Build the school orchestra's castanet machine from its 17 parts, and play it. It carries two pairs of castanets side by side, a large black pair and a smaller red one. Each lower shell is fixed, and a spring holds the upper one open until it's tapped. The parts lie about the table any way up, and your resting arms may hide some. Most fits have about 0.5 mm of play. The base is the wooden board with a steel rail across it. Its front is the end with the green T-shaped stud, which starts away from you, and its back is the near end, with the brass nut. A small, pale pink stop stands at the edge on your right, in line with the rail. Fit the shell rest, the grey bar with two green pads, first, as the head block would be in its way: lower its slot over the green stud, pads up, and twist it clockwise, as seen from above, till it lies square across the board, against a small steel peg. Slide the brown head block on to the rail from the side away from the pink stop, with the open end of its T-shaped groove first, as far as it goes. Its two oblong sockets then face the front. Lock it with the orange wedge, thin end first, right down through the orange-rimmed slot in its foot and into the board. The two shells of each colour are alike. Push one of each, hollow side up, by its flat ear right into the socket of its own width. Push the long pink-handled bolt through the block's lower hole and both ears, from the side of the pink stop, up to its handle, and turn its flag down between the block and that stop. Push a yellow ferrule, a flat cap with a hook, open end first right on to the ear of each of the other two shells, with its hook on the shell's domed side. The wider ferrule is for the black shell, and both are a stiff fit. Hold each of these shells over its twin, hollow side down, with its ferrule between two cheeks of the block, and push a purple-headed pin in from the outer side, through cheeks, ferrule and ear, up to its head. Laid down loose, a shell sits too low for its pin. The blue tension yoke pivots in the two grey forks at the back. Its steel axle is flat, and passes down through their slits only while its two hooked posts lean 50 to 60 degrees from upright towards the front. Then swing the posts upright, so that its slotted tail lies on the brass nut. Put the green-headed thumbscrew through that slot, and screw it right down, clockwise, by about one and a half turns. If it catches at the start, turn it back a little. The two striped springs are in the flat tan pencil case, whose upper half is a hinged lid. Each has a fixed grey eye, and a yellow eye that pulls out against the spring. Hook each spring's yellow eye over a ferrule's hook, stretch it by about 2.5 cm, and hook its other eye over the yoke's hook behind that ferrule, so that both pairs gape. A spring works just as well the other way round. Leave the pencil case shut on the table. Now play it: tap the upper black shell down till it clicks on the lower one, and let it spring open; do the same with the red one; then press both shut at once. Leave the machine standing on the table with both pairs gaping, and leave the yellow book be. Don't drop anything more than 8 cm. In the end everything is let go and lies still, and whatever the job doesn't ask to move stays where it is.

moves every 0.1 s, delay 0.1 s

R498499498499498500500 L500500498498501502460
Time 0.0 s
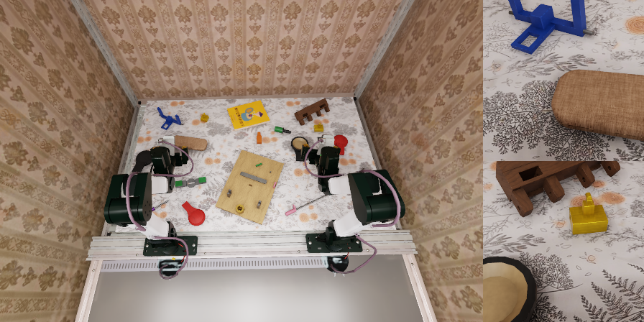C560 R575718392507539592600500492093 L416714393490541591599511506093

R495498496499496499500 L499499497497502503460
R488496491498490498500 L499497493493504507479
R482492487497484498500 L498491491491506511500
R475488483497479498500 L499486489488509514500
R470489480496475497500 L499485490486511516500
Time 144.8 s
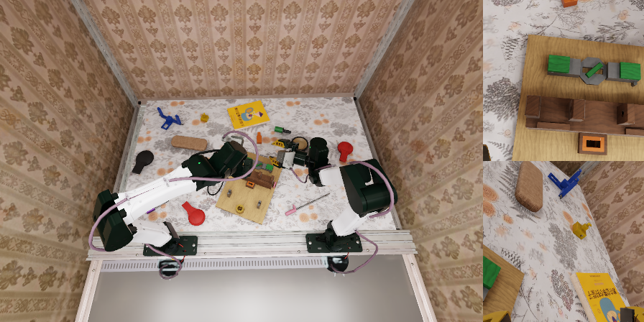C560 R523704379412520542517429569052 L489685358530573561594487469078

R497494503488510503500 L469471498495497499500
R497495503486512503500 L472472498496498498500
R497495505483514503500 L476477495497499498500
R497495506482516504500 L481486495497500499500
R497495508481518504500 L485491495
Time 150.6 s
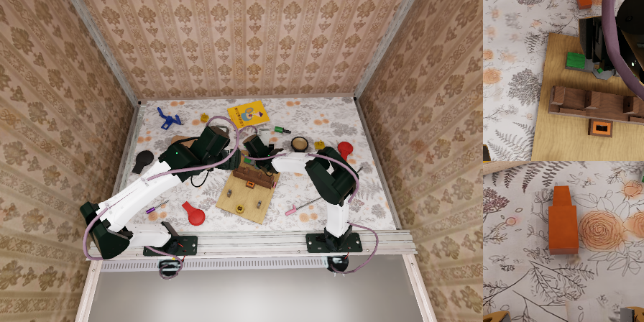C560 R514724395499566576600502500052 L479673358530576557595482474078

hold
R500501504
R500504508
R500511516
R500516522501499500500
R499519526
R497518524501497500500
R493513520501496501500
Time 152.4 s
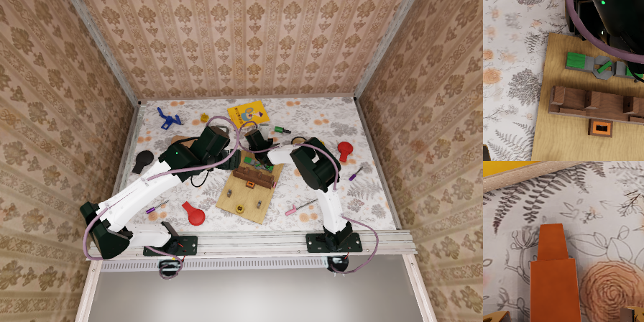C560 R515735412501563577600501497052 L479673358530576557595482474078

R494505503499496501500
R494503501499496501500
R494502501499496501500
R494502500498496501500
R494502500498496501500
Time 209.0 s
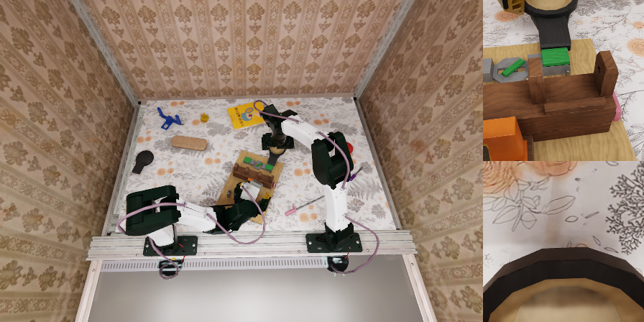C560 R532727395504598518600496500080 L508713342549537579586497448078

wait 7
R496500488497500501490
R492501479494500502490
R489501472491499502490
R490501471491499502490
R488502466489499503490
R486502462488499503490
R484503458487499504490
R483503455486499504490
R482503453485498504490
R481503450484498504490
R480504447483498505490
R479504444482498505490
R480504444482498505490
R479504444482498505490
R479504444482497505490
R479504445482497505490
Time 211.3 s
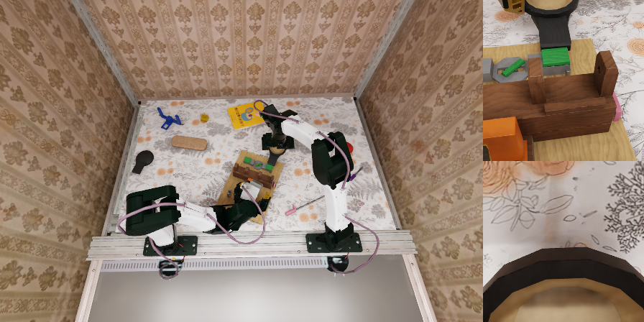C560 R533727395504598518600496499080 L508713342549537579586497448078

R479504445482497506490
R479504445482497506490
R479504445482497506490
R479504445482497506490
R479505445482497506490
R479504445482497506490
R479505445481497505490
R479505445481497505490
R479504445481497505490
R479504445481497505490
R500500500500500500490
hold
R498500498
R497500497
R498500498
R499500499
R500500500
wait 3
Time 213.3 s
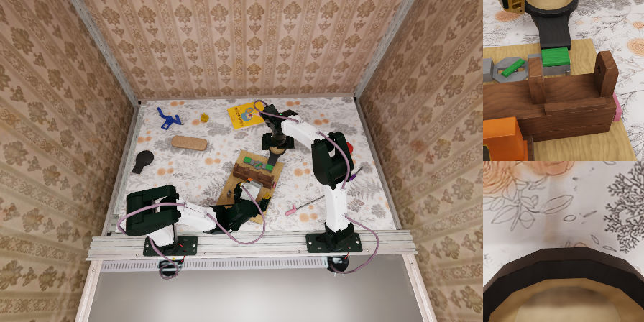C560 R533727395504598518600496499080 L508713342549537579586497448078

hold
hold
hold
R500500499
R499500498
R499500497
R499500497
R499500496
R499500495
R498501495499500500490
R498501494
R498501493
R498501493498500500490
R497501492
R497501491
R497501490
R497501490497500501490
R496501489497500501490
R496501488497500501490
R496501488496500501490
R496501487496500501490
R495501486496500501490
R495501485496500501490
R495502485495500501490
R494502484495500501490
R494501483495500501490
R494502483495500501490
R494502482494500501490
R493502481494500502490
R493502480494500502490
R493502480494500502490
R493502479493500502490
R492502478493500502490
R492502478493500502490
R492502477493500502490
R492502476492500502490
R491502475492500502490
R491502475492500502490
R491503474492499502490
R490502473491499502490
R490503473491499502490
R490503472491499502490
R490503471491499503490
R490503470490499503490
R489503470490499503490
R489503469490499503490
R489503468489499503490
R489503468489499503490
R488503467489499503490
R488503466489499503490
R488503466489499503490
R488503466489499503490
R488503466489499503490
R488503466489499503490
R488503466489499503490
R488503466489499503490
R488503466489499503490
R488503466489499503490
R488503466489499503490
R488503466489499503490
R488503466489499503490
R488503466489499503490
R488503466489499503490
R500500500500500500490
hold
hold
R499500498
R499500499
R500500500
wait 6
R501500501
R501500502
R504498502497500499490
R507495503495500499490
R508493498491500499490
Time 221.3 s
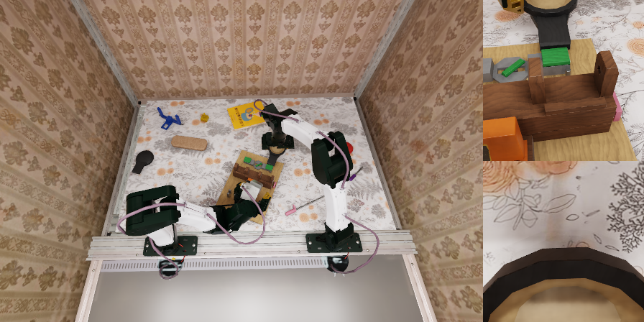C560 R532726395503599515600497499080 L508713342549537579586497448078

R509492492489499498490
R508495489491500498490
R505499488494500498490
R502502487497500498490
R498503489500500499490
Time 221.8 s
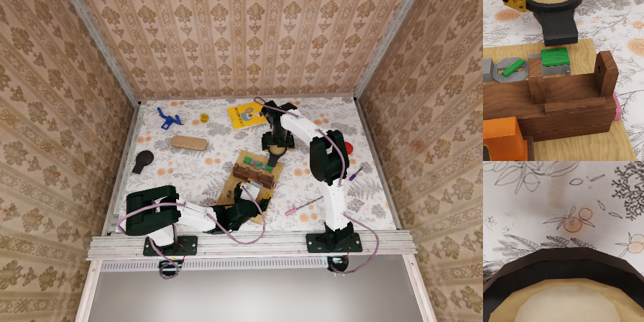C560 R532724391502600502600498501080 L508713342549537579586497448078

R498505489501500499490
R496503489
R495498495505501501490
R495494500507502502490
R495491504508502502490
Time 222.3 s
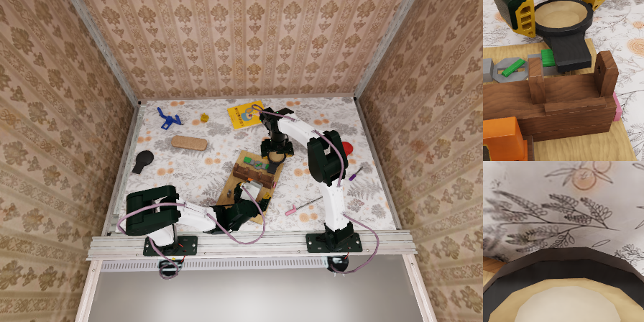C560 R531729384502600494600498503080 L508713342549537579586497448078

R494491503508502502490
R494492503509502502490
R494492502508501502490
R494493502508501502490
R495493505508501501490
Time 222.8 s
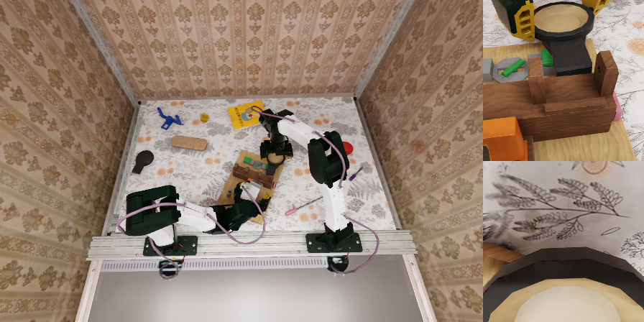C560 R530729382501600494600499502080 L508713342549537579586497448078

R496493506508502501490
R497493506508502501490
R498493507508502501490
R498493507508502501490
R498493507508501501490
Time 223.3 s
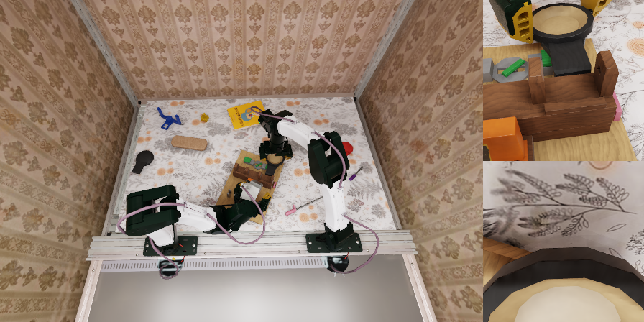C560 R529729382501600494600499502080 L508713342549537579586497448078

R498493507508501501490
R498493507508501501490
R498493507508501501490
R498493507508501501490
R498493508507501501490
R499493509506501500490
R500493508505501500490
R502494507504501500490
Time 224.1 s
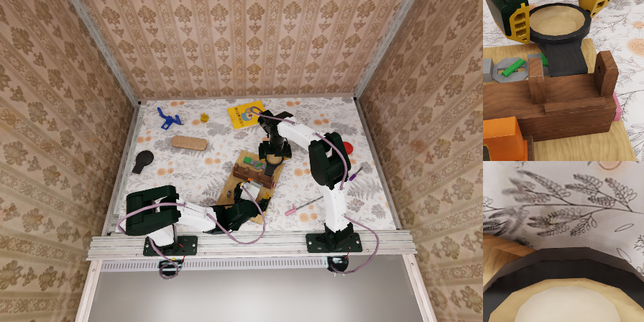C560 R528729382499600497600501502080 L508713342549537579586497448078

R502494507504501500490
R502494506504501499490
R502494506504501499490
R502494506504501499490
R502494506504501499490
R503494506504501499490
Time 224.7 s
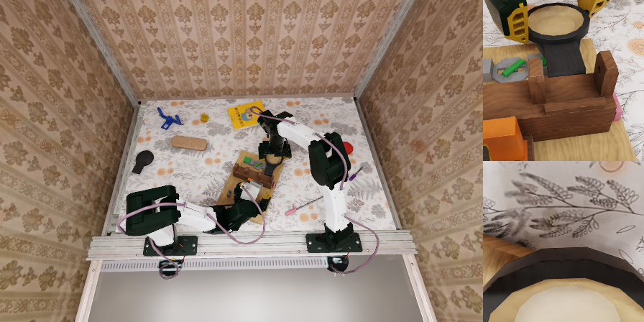C560 R528729382499600498600501501080 L508713342549537579586497448078

R503494506504501499490
R503494506504501499490
R503494506504501499490
R503494505503501499490
R503495505503500499490
R503497504
R503498504
R503498504
R503498503
R503498503
R503498503
R503498503
R503498503
R503499503
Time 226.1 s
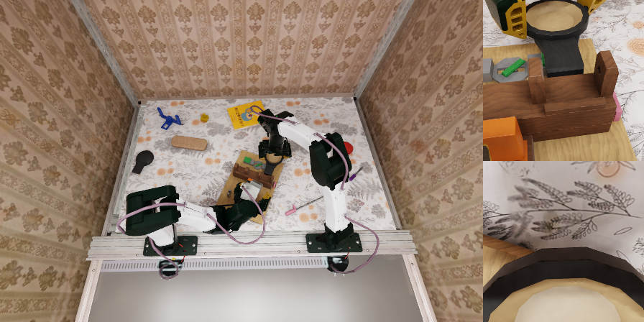C560 R528727383499600500600501501080 L508713342549537579586497448078

R502499503
R501500502
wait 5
R500500500
R499501499
R498501497500500501490
R498502495
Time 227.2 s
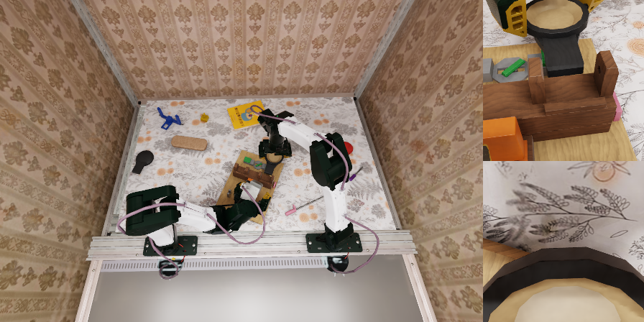C560 R528727383499600501600501501080 L508713342549537579586497448078

R498502494
R497501495
R496500495
R495500495
R496500495
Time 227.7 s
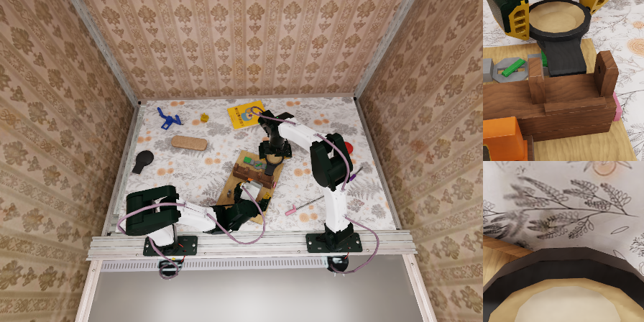C560 R528728382499600501600501501080 L508713342549537579586497448078

R496501495
R497501496
R498501496
R498500497
R498500497
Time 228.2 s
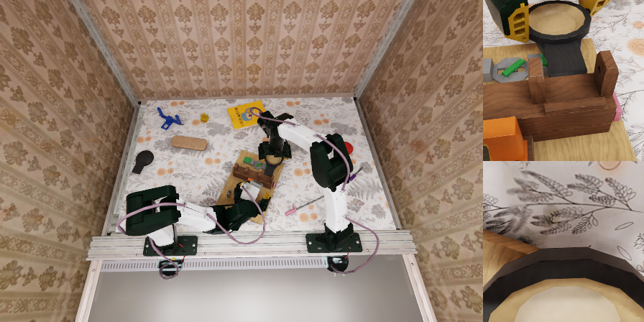C560 R528728381499600501600501502080 L508713342549537579586497448078

R498500497
R498500497
R498500497
R498500497
R498500497
R498500498
R498500498
R498500499
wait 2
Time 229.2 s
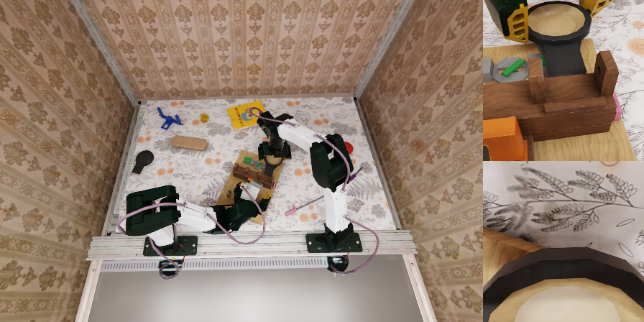C560 R527728381499600501600501501080 L508713342549537579586497448078

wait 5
R499500499
hold
R499500498
R499500498
R499500497
R499500497
R499500496
R500500496
R500501496
R500501497
hold
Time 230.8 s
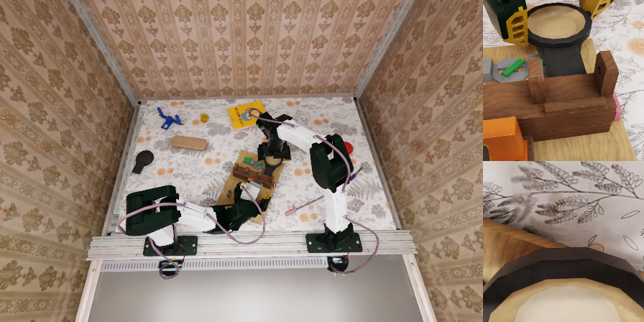C560 R527728380499600501600501501080 L508713342549537579586497448078

hold
hold
hold
R499500498499500501507
R498500496
R497500493
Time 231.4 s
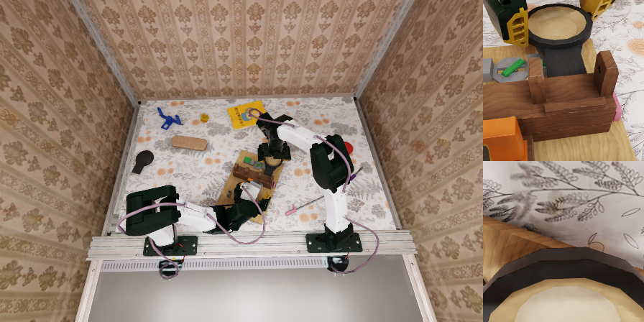C560 R527728379499600501600501501080 L508713342549537579586497448078

R496500490
R495501488
R495501488
R496501489
R497500490
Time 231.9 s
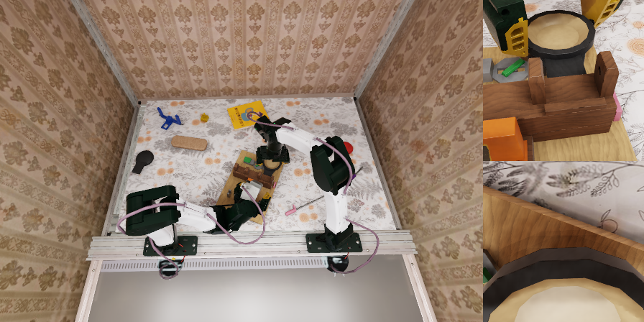C560 R525728375499600500600501501080 L508713342549537579586497448078

R498500494
R499500495
R499501495
R498501494
R498500494
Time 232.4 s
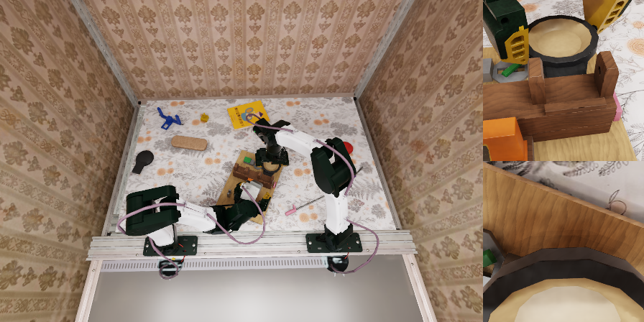C560 R524728373498600500600502501080 L508713342549537579586497448078

R498500495
R499500496
R499500497
R499501497
R499501497
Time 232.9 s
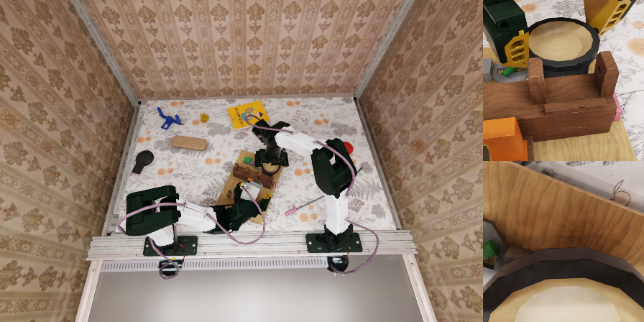C560 R524728372498600501600502500080 L508713342549537579586497448078

R499501497
R499501497
R499501497
R499501497
R499501497
R499501497
R499501497
R499501498
R500501498
R499501498
R499501498499500501514
R499501498499500501513
R500500499499500500508
R503499503
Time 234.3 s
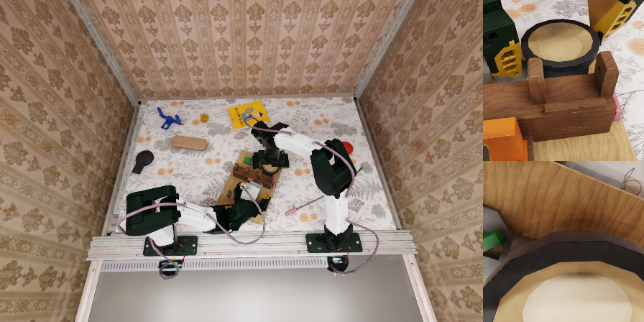C560 R523728370498600500600502501092 L508713342549537579586497448078

R505499505
R505499504
R505499505
R505499505
R505499505
R505499505
R505499505
R504499504
R503499503
R502499503
R502499503
R502499503
R502499502
R502499503
R502499502
R502499503
R502499503
R502499503
R502499502
R502497502 L495500500499498501478
R502495502 L491500501498497502478
R502487502 L479498501494494506489
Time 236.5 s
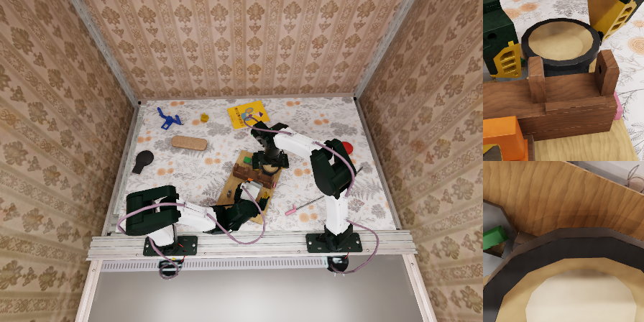C560 R522728370498600500600502501092 L507713342548538579586498448062

R502479502 L470495502491491507500
R502470502 L461493502487487509500
R503464500 L457496502484485511500
R503466499 L452500502481484513500
R504472498 L448504501479483514500
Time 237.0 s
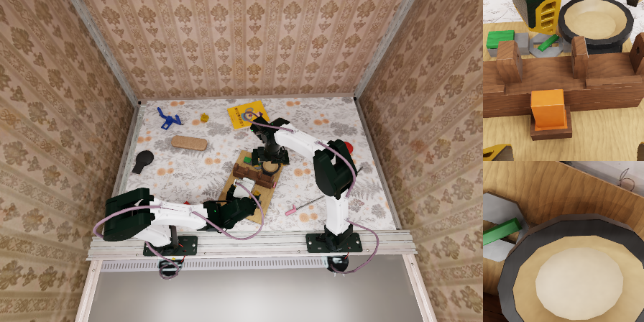C560 R522721371497600501600503501092 L498710342538550578590498457057

R505484496 L448506497477484513500
R505492496 L450506495476484512500
R505496497 L451505493475484510500
R503496499 L452503492475484508500
R503496500 L453502490475484505500
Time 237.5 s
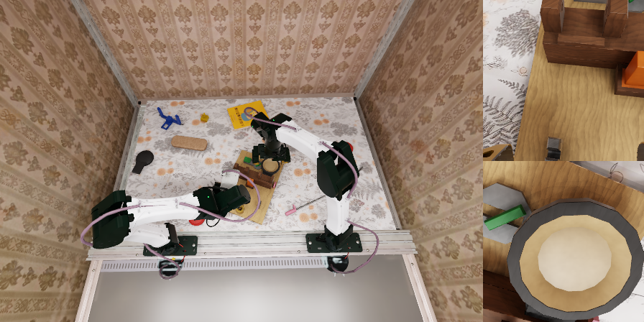C560 R522716370498600500600502501092 L482709343515572568597502477057

R502496500 L455500489475484504500
R502496500 L458499488475484502500
R502496500 L460498488476484501500
R502496500 L461498487476484500500
R502496500 L462497486476484498500
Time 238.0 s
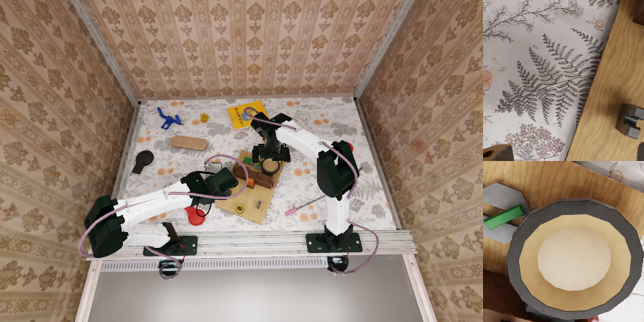C560 R522716370498600500600502501092 L466709344501587548600500499057

R502496501 L464496486476484497500
R502496501 L466495485476484496500
R502497501 L468494484477485495500
R502498501 L470494484477486494500
R501498501 L471495483477487494500
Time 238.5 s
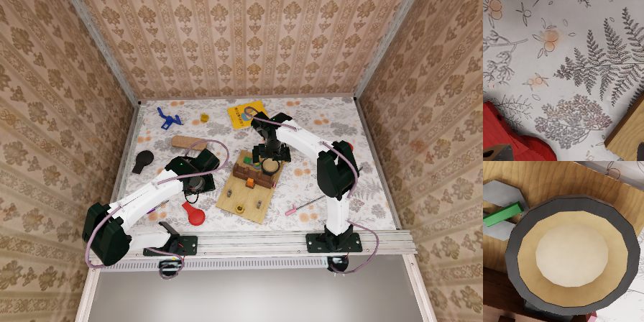C560 R523716370498600499600502501092 L451708343496597526597497525057

R501498501 L472495483477487493500
R501498501 L474496483477487492500
R501498501 L475497482477487491500
R501498501 L477495482478488490500
R501498501 L479494482479488489500
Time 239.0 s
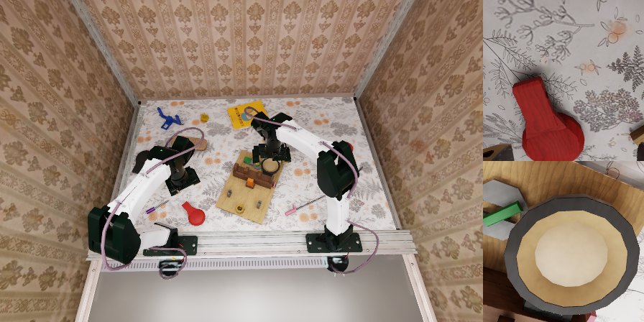C560 R523716370498600499600502501092 L438707343501600505587497549057

R501498501 L481494483479488488500
L483495483479487487500
L492502482481490487500
L499508481482492487500
L508512481485496488500
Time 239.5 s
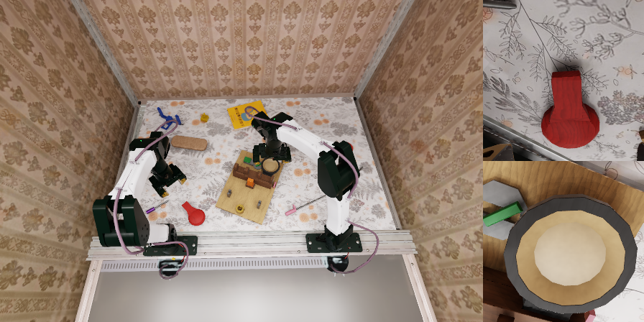C560 R523715370498600500600502501092 L427708341512599489574498567057

L511514481487498490500
L512514480488499492500
L512512484491499493500
L511511487492499494500
L509509488492498494500
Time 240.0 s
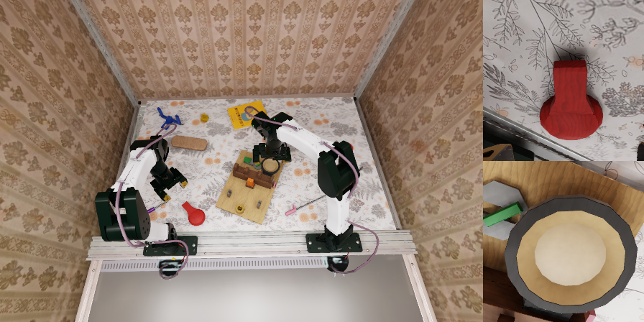C560 R523715370498600500600502501092 L429713339519597482572499569057

L509509488492498494500
L510510488492498494500
L510510487492498495500
L509507488492498495500
L508505488493499496500
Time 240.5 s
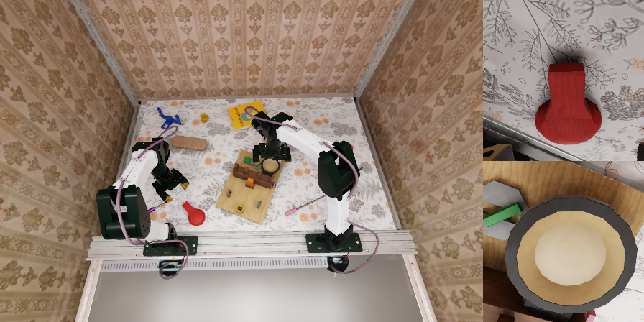C560 R523715370498600500600502501092 L430716339521596481572498569057

L507503488493498496500
L507503487492498496500
L507502487492498496500
L507502487492498496500
L507502487492498496500
L507502487492498496500
L507502487492498496500
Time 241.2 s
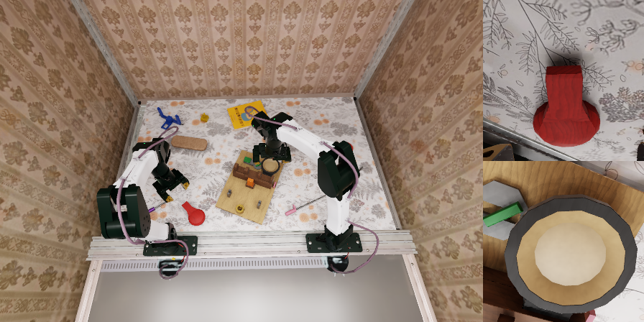C560 R523715370498600500600502501092 L430716339521596481572498569057

L506502487493499497500
L504500488494499498500
L503499491496500499500
L502498492496500499500
L501498492496500499500
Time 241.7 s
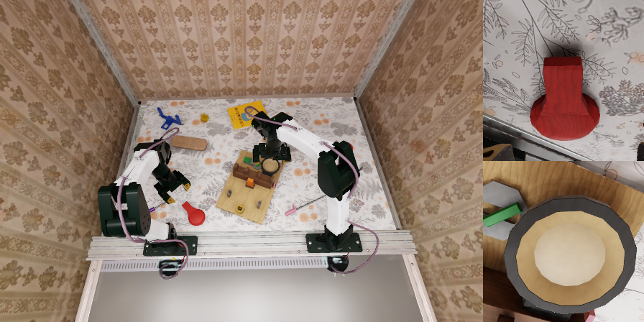C560 R523715370498600500600502501092 L431717338524595479571498570057

L501498492496500499500
L500499493496500500500
L500499493497500500500
L500499493497500500500
L500498493497500500500
L500498493497500500500
L500498493497500500500
L500498493497500500500
L500498493497500500500
L500499494
L500499496
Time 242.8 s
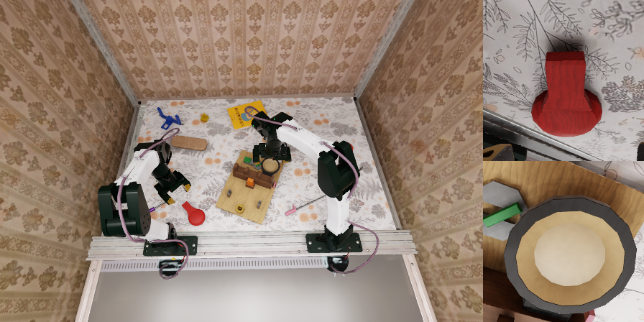C560 R523715370498600500600502501092 L432717337524594477571499570057

L500499497
L500499498
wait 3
L500504499498500498500
L501508498497500497500
L502519497494500494500
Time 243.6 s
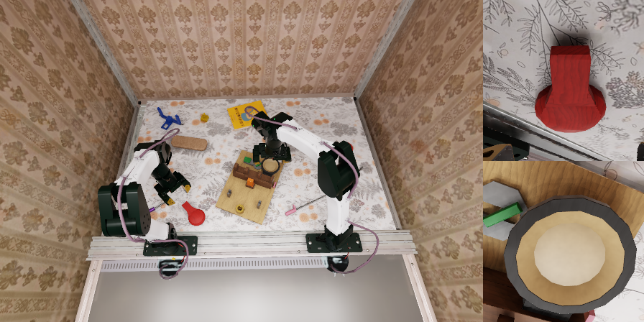C560 R523715370498600500600502501092 L432717336525594475571500570057

L504528496492501491500
L505533498494502491500
L506532502498502491500
L506525505503502493500
L506521506505502495500
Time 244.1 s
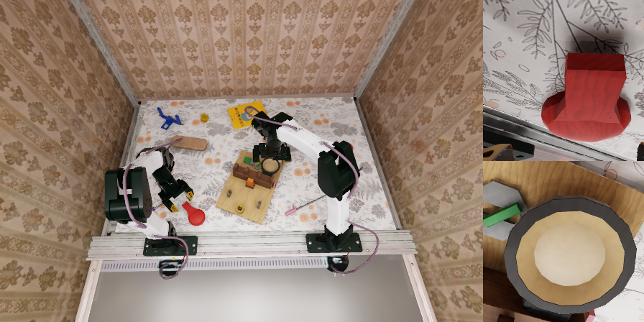C560 R523715370498600500600502501092 L434727331532586461571505570057

L505518506506502496500
L505517505505502497500
L504513506504501498500
L504511506504501498500
L504511505504501499500
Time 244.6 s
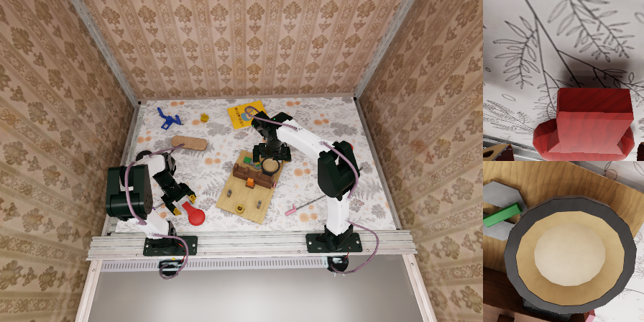C560 R523715370498600500600502501092 L435732330534586462571502570057

L504511504503501499500
L504511503503501499500
L504511504
L503509504
L503508504
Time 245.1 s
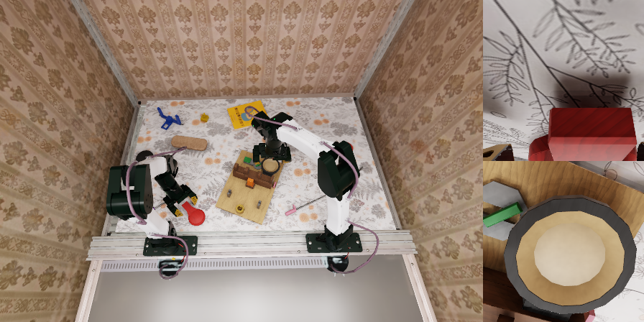C560 R523715370498600500600502501092 L436735329534586463572501569057

L502506505
L502505505
L502504505
L502504505
L501504505
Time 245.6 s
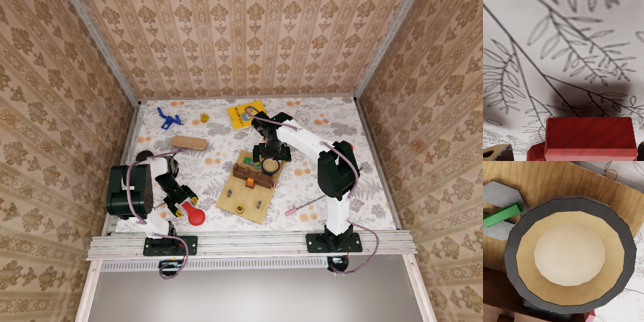C560 R523715370498600500600502501092 L436736329534586463572501569057

L501504505
L501504504
L501504505
L501504504
L501504504
L501504504
L501503504
L501503505
L501503504
L501503503
L501502503
L501502503
L501502503
L501502503
L501502503
L501502503
L501502502
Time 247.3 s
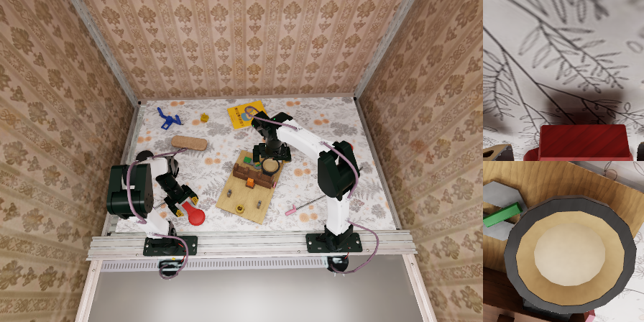C560 R523715370498600500600502501092 L437736330535587464572500570057

L501501502
hold
hold
hold
L500501500500500500460
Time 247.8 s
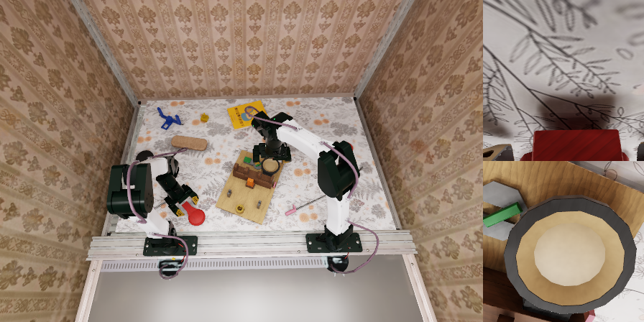C560 R523715370498600500600502501092 L437736330535587465572499570057

L500501500500500500460
L500500500500500500464
L500500500500500500471
L500500500500500500471
L500500500500500500471
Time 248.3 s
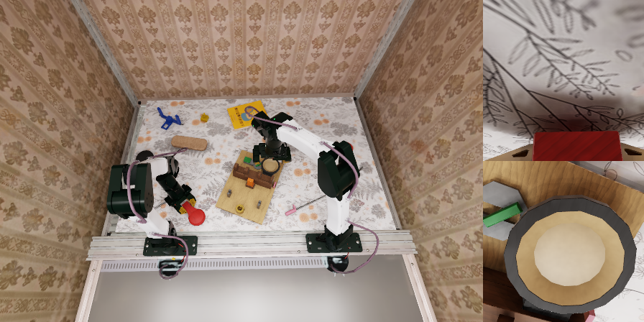C560 R523715370498600500600502501092 L437737330535587465572499570029

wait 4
R499498500500502502500 L500497500
R497495499500504504500 L500494500
R494487497499508508500 L500486500
R490479494498512512500 L500478500501501500490
R487471492497517516500 L503471502505503499490
R484466490495519519500 L506466506510506498490
R483464488493520520500 L509466507515510496490
R482465487491521520500 L511469507517512495490
